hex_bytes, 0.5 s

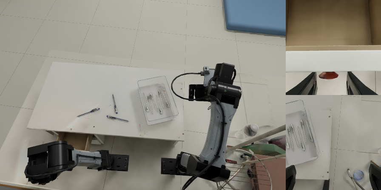R 269 681 366, 2 88 48, 100 -1 -3, 98. L -397 1044 147, 4 85 52, 100 0 -8, 41. Camera 1258, 1 89 46, 100 -1 0

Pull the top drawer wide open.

800800800800800800000B1A7F66617F84FE82095B
